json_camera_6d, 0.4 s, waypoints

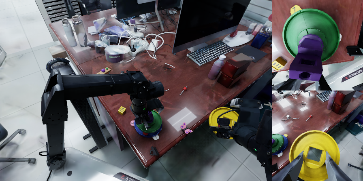R 312 112 494, 9 -15 98, 99 10 -8, 48. L 14 134 655, 3 65 76, 35 70 -62, 25. Camera 654, 0 -66 -75
{"right": {"position": [0.312, 0.112, 0.494], "rotation": [0.087, -0.984, -0.156, 0.992, 0.100, -0.079], "gripper": 0.048}, "left": {"position": [0.014, 0.134, 0.655], "rotation": [0.936, -0.282, 0.211, 0.351, 0.703, -0.618], "gripper": 0.025}}

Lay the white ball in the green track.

{"right": {"position": [0.312, 0.113, 0.494], "rotation": [0.087, -0.984, -0.155, 0.992, 0.100, -0.078], "gripper": 0.004}, "left": {"position": [0.016, 0.142, 0.665], "rotation": [0.936, -0.286, 0.205, 0.351, 0.704, -0.617], "gripper": 0.000}}
